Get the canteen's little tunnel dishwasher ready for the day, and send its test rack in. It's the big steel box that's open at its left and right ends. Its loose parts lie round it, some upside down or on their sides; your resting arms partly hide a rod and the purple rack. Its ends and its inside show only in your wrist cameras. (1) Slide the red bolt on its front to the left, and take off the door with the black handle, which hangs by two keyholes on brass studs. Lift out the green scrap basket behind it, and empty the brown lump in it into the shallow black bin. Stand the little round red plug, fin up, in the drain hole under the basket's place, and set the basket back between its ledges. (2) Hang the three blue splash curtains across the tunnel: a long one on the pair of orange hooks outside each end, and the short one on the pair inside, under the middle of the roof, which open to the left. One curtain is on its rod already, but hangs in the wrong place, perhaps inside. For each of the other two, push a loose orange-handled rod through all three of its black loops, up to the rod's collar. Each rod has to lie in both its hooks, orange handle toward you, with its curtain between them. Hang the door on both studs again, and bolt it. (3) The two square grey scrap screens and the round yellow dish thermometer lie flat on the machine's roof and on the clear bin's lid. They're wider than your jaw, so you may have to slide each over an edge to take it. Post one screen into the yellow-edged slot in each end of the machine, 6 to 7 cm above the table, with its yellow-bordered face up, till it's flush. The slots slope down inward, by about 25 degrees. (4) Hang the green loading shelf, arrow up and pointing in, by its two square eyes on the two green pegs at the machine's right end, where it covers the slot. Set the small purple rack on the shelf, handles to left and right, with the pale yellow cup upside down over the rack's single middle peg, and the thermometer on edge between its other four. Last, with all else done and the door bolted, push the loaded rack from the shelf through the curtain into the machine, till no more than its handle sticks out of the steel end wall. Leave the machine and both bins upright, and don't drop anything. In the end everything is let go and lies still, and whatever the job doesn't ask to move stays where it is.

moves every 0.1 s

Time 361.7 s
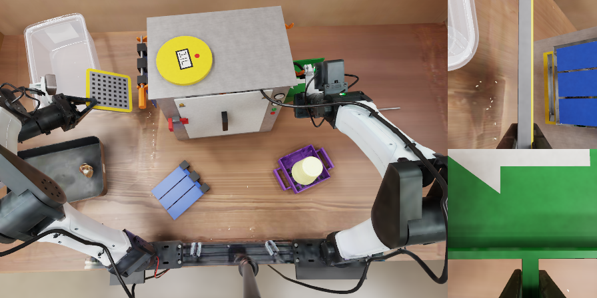C574 R560679339495587549599500511008 L413664331563546562555416506007

L525513506499502482495
L530508508503502487495
L529500504504501489495
L530498499502501489495
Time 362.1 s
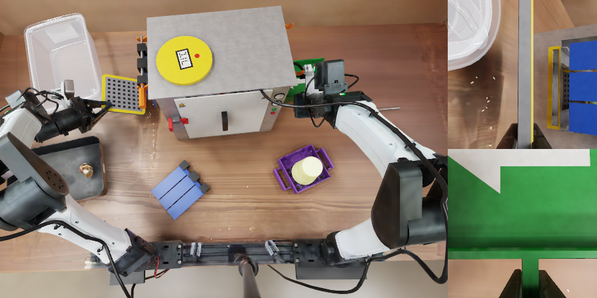C574 R560679339495587549599500511008 L419672333567543560548412509007

L527493499504500492495
L527490499504501493495
L524483498504502494495
L521482497504502494495
